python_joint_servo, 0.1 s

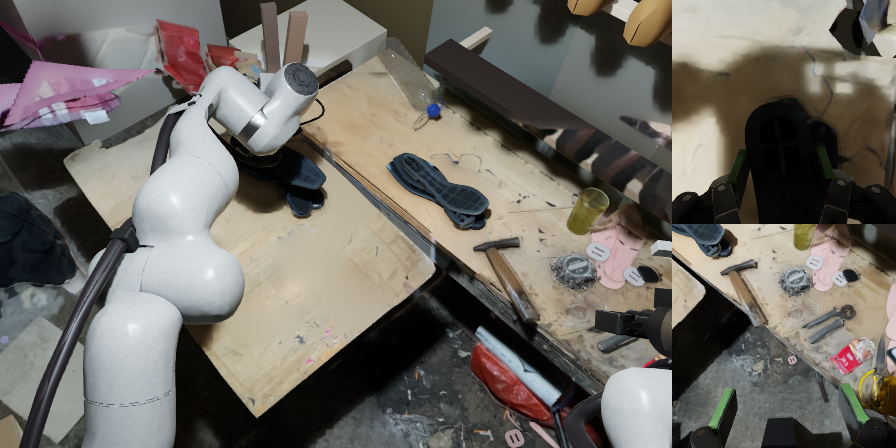R joints -4 -62 -6 -161 -4 125 -5, 346 -364 380, 44 -2 -90, 0 -100 2, 86. L joints 6 55 -18 -65 48 120 -87, 810 323 104, 20 42 -89, 87 -49 -3, 56. Camera -4 43 1206, 49 5 -87, 10 -99 0
right.servo_j([-0.072, -1.078, -0.109, -2.803, -0.062, 2.185, -0.093])
right.gripper.move(0.086)
left.servo_j([0.100, 0.966, -0.308, -1.133, 0.838, 2.101, -1.511])
left.gripper.move(0.056)

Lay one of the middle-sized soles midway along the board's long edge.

left.servo_j([0.114, 0.916, -0.324, -1.185, 0.800, 2.065, -1.511])
left.gripper.move(0.017)
